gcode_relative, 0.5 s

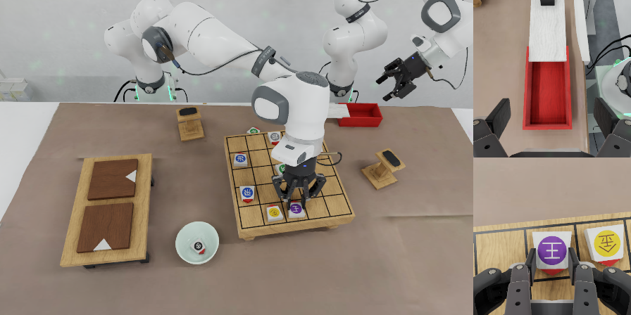R 674 117 140, 40 2 -91, 5 -100 0, 37. L 219 474 138, 0 -55 -84, -100 1 0, 87. Camera 1052 -54 873, -59 1 -81, 0 100 2

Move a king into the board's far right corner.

T1 G91 G1 X0.5 Y-3.4 Z24.8 A0.2 B0.0 C0.2 S0.3
T2 G91 G1 X0.0 Y0.0 Z0.0 A-0.1 B0.1 C-0.1 S87.6
